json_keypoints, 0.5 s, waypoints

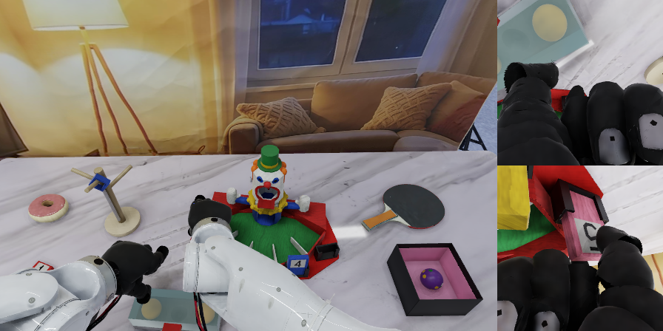R 536 114 68, 25 44 -86, -88 48 -1, 25, tips -55 -112 190, -44 -146 200, -50 -116 104, -25 -109 113, -14 -106 107. L 377 193 105, 3 -24 -97, 100 5 2, 24, tips -19 121 207, -8 142 206, -23 116 122, -2 109 119, 11 106 111. Camera 82 -8 695, 72 1 -69, 0 -100 -1
{"right": {"points": [505.9, 61.3, 171.6, 555.4, 102.9, 68.0, 515.9, 124.7, 67.7], "thumb": [-55.3, -112.0, 190.2], "index": [-43.9, -146.0, 199.6], "middle": [-49.8, -115.8, 103.5], "ring": [-25.5, -108.7, 112.8], "little": [-14.1, -106.3, 107.4]}, "left": {"points": [373.2, 222.6, 220.9, 399.3, 194.3, 105.1, 355.3, 192.2, 104.1], "thumb": [-19.2, 120.9, 207.0], "index": [-7.5, 141.7, 206.1], "middle": [-23.3, 116.3, 121.7], "ring": [-2.4, 109.3, 119.1], "little": [11.3, 106.0, 111.2]}}

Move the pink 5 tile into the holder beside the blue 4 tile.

{"right": {"points": [505.2, 62.1, 170.0, 554.3, 103.9, 66.3, 515.0, 125.5, 66.1], "thumb": [-55.1, -112.0, 190.1], "index": [-43.7, -145.6, 199.4]}, "left": {"points": [373.3, 222.5, 220.9, 402.6, 194.4, 105.2, 352.0, 192.0, 104.1], "thumb": [-18.7, 121.3, 206.8], "index": [-7.2, 140.9, 205.5]}}
